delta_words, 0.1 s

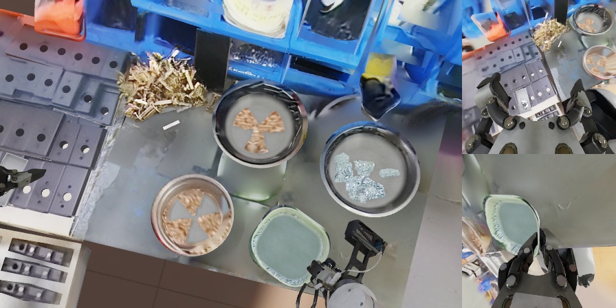R 175 988 81, -13 89 44, 78 37 -51, 3. L -371 800 266, 47 59 66, 80 2 -60, 121. Camera 1021, 0 95 30, 100 0 0

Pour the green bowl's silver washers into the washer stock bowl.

R left 1 down 2 near 1 tipaway 0 close 3
